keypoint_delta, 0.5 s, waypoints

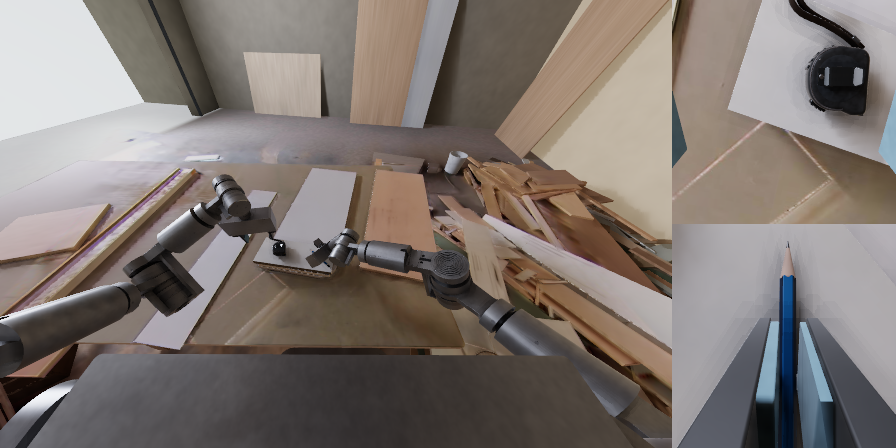R -65 637 459, -39 84 38, 71 1 70, 7. L -279 528 461, -5 97 26, 98 0 17, 82. Base. Camera 711, 1 71 71, 100 -1 0

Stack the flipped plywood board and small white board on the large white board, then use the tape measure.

R500494499485500484517499517 L500495500501499500501499500 B500500500
